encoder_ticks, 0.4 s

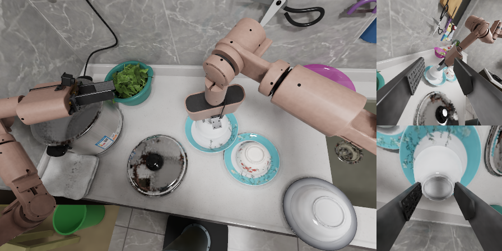R joints -16 93 12 -55 62 80 -142, 525 -81 118, 21 7 -97, -33 95 0, 55. L joints 55 93 52 88 -61 -111 -136, 486 189 311, 40 -90 -19, -79 -44 43, 50. Camera 244 -120 684, 38 19 -91, 15 -98 -14
1866,3105,2180,1423,2756,2963,430,55,2675,3110,2640,3044,1350,791,495,50

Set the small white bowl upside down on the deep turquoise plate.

1838,3112,2172,1451,2740,2932,420,45,2675,3110,2640,3044,1350,791,495,50
